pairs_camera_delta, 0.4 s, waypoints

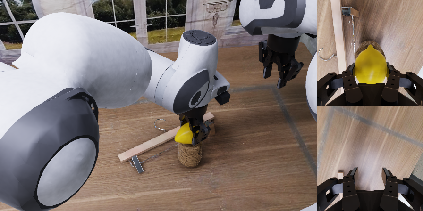R 321 -78 879, 8 71 70, 48 59 -65, 45. L 88 76 892, 1 66 75, 49 65 -58, 52. Camera 879, 0 -64 -77

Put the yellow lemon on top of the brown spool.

R: position x=+0 y=+0 z=+0 grip=+1 | L: position x=+1 y=+4 z=+7 rotation rx=+1.3 ry=-1.0 rz=+0.1 grip=-40
